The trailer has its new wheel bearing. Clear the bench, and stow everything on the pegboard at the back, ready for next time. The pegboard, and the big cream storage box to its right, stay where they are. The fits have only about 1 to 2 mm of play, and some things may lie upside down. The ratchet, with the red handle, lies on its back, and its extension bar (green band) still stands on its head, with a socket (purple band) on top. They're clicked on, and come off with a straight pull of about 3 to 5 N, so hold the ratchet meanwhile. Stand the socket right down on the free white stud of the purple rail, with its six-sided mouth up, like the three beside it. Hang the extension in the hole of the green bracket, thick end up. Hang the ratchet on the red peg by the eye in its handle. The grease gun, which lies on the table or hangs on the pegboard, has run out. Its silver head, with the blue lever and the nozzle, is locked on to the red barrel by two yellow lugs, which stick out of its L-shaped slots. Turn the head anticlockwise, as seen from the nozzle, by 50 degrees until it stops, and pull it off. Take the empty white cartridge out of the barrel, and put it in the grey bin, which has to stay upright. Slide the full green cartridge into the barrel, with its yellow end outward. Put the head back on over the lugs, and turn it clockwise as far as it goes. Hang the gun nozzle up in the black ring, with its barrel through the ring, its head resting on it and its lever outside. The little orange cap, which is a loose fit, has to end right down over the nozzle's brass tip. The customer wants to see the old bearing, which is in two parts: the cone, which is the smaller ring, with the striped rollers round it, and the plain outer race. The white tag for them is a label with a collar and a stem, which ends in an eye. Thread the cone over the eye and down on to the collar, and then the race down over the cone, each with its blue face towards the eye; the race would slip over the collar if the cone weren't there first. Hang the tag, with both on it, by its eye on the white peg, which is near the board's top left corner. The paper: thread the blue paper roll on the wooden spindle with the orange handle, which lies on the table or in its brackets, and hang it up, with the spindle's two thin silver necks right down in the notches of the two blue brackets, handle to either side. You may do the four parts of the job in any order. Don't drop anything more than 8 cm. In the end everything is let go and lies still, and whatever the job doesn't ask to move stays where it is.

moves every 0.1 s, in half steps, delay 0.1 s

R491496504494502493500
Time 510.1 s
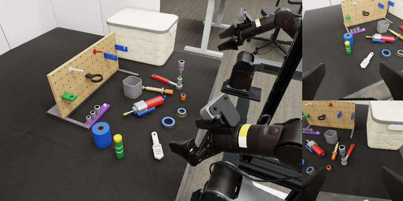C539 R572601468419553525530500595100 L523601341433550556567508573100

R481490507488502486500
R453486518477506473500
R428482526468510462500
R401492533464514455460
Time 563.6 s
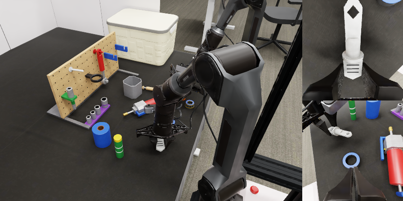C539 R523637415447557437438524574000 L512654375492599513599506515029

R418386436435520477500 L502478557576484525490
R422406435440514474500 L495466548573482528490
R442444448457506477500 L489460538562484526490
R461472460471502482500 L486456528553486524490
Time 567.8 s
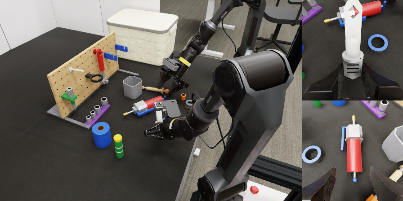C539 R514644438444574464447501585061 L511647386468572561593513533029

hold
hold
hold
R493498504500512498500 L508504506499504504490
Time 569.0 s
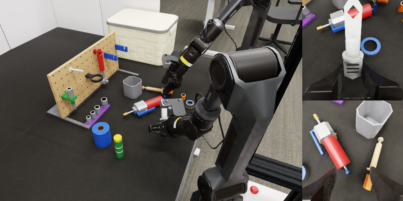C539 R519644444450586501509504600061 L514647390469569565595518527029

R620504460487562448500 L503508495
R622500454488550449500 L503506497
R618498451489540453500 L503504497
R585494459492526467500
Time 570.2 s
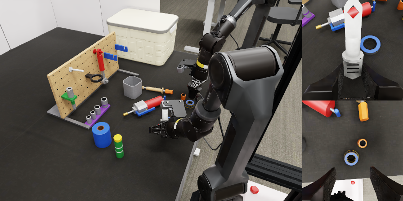C539 R546644435487599507547500588061 L515648389469570565595518526029

R499498494
hold
hold
hold
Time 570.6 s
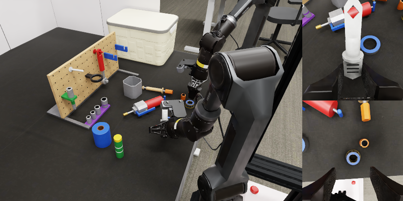C539 R546643435487599507547500588061 L515649389469570565595518526029

hold
R499514506
R497528513501500498500
R496548516
R496562516
R495568514
R495568512
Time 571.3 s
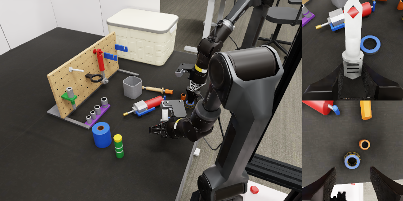C539 R545651436488599507547499588061 L515649389469570565595518526029

R497560511
R498550511
R498536511
R500528508
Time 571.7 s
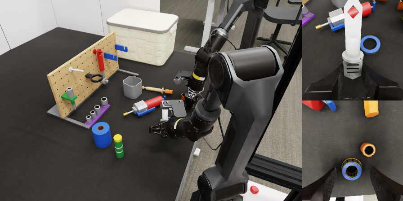C539 R544659436488599507547499588061 L515649389469570565595518526029

R502518508
R504514509
R503506505500500498484
R504502501500498498484
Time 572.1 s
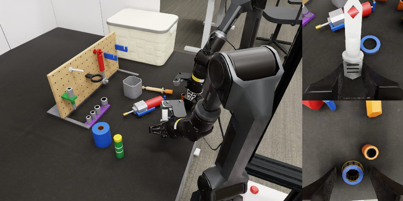C539 R544660436487599507547500588053 L515649389469570565595518526029

R504502501500498498460
R502502501500498500460
R500502502500498500460
R500502502500500500460
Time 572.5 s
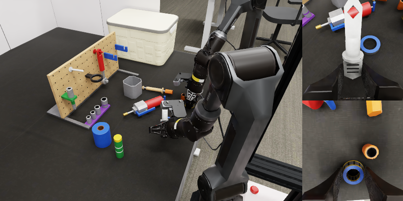C539 R544660436487599507547500588041 L515649389469570565595518526029

R501502504500500500460
R500490502
R500478502
R492454494496506499490 L500500502
R482432486493514496490 L499498502
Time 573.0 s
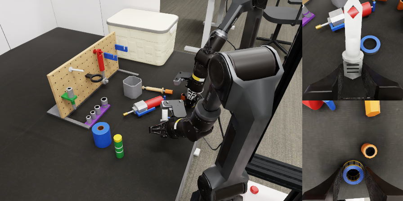C539 R544657436488599507548500588041 L515649389469570565595518526029

R463416466481530490490 L498500500
R451410450470544485490
R440408439459552483490
R432410434454554480490
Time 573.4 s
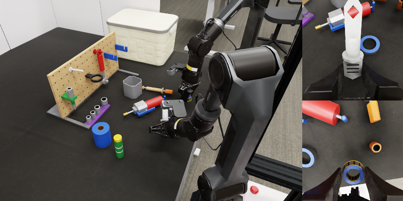C539 R536643428493600494566509574041 L515648389469570565595518525029

R426416434450554479490
R422422433448552480490
R424430434448546482490
R426436434451542483490
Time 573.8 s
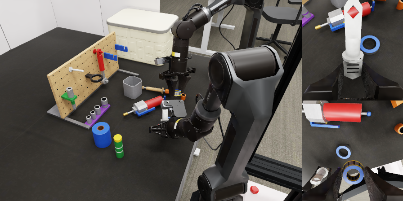C539 R522630417497594467586519548041 L515649389469570565595519525029

R444456440460532487490
R460470446469522489490
R479494458480512493490
R489508466488506495490
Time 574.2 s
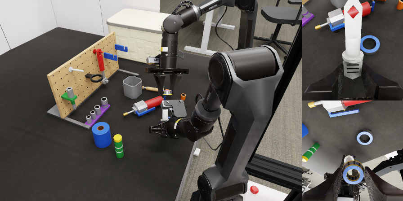C539 R515625408497587451593521531040 L515649389469570565595519525029

R494512477495504497490
R494512483
R495506487
R496502491
